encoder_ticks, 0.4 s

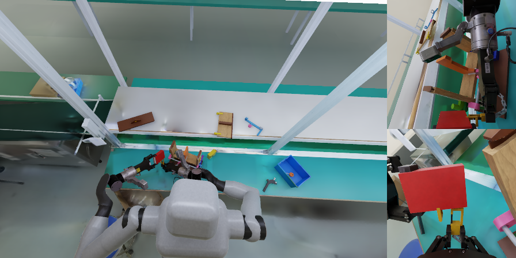R joints 31 21 -77 -101 75 10 -17, 321 210 125, 34 87 -35, 67 -48 -56, 13. L joints 51 46 -34 -122 6 -33 -35, 325 255 208, 64 -68 -35, -57 -11 -82, 56. Camera 12 8 1196, 49 1 -87, 6 -100 2
2404,2288,1176,902,2898,2166,1859,13,2623,2569,1660,664,2121,1677,1653,56

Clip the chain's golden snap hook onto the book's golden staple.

2401,2279,1171,884,2891,2167,1833,0,2623,2569,1660,664,2121,1677,1653,15
